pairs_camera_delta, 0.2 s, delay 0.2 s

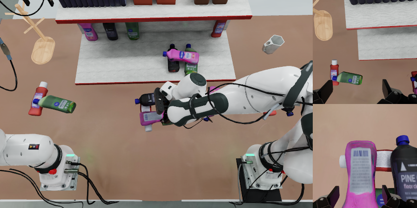R 22 51 989, -39 40 83, -14 -92 38, 79. L -447 -383 722, -3 38 92, 100 1 2, 88. Camera 1044, 0 -36 -93

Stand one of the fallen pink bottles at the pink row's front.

R: position x=-16 y=+13 z=+34 rotation rx=-0.1 ry=+0.1 rz=-0.1 grip=-1
